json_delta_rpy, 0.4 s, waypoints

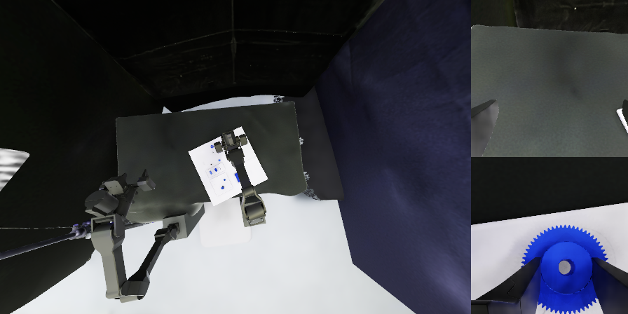R 480 -184 62, 52 6 -85, 12 -99 0, 29. L 354 251 290, 78 1 -63, 1 -100 -1, 86. Camera 295 -185 918, 9 -2 -100, -17 -98 0

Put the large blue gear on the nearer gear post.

{"right": {"position": {"x": -44.2, "y": 88.2, "z": 5.2}, "rotation": {"roll": 0.4, "pitch": -0.2, "yaw": 12.2}, "grip": 0.00}, "left": {"position": {"x": 0.0, "y": -0.2, "z": 0.3}, "rotation": {"roll": 0.0, "pitch": -0.1, "yaw": -0.1}}}
